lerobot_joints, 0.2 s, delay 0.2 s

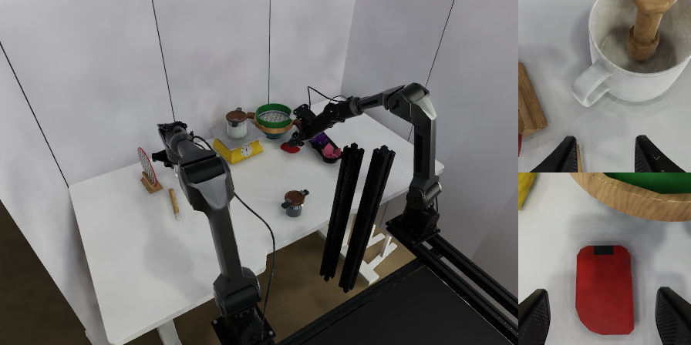R joints 10 109 -67 25 14 -31, 468 -195 56, 60 23 -77, 35 -94 -1, 60. L joints -5 109 -90 -6 44 21, 491 245 114, 48 -14 -87, -36 -93 -5, 32. Camera -393 497 848, 64 -40 -66, -53 -85 0
{"right_j1.pos": 10.4, "right_j2.pos": 108.7, "right_j3.pos": -66.6, "right_j4.pos": 24.5, "right_j5.pos": 13.6, "right_j6.pos": -31.3, "right_grip.pos": 60, "left_j1.pos": -4.9, "left_j2.pos": 108.8, "left_j3.pos": -89.6, "left_j4.pos": -6.4, "left_j5.pos": 44.0, "left_j6.pos": 20.5, "left_grip.pos": 32}

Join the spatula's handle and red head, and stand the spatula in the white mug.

{"right_j1.pos": 10.4, "right_j2.pos": 108.7, "right_j3.pos": -66.6, "right_j4.pos": 24.5, "right_j5.pos": 13.6, "right_j6.pos": -31.3, "right_grip.pos": 61, "left_j1.pos": -5.9, "left_j2.pos": 109.2, "left_j3.pos": -88.0, "left_j4.pos": 5.1, "left_j5.pos": 52.6, "left_j6.pos": 8.4, "left_grip.pos": 29}
